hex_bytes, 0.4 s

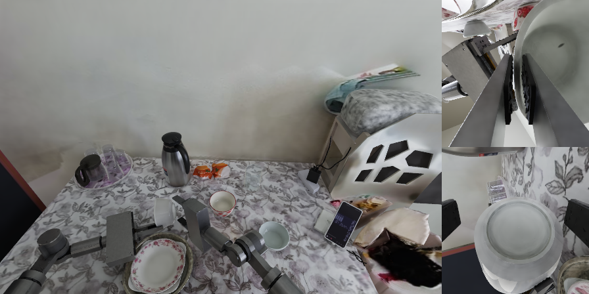R -160 686 500, -65 30 70, 12 95 -29, 94. L -226 707 441, 94 4 35, -34 -14 93, 7. Base. Camera 798, 0 61 80, 100 0 0

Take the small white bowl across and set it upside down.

79C83E8237F87F881400A800800800800800800FFF800800800
